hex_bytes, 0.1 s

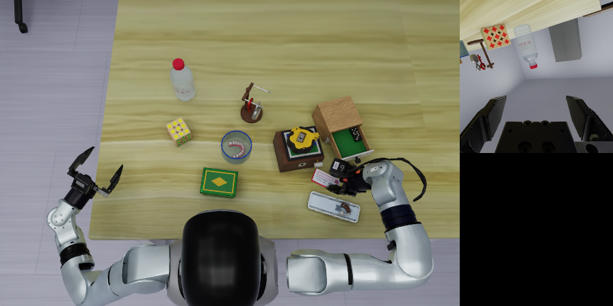R 270 875 250, -42 88 20, -44 -1 -90, 33. L -295 850 298, 50 0 87, -84 -26 48, 79. Camera 975, 1 94 35, 100 -2 0

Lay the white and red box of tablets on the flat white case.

8708508697D284A7B7B9E800800800800800800001
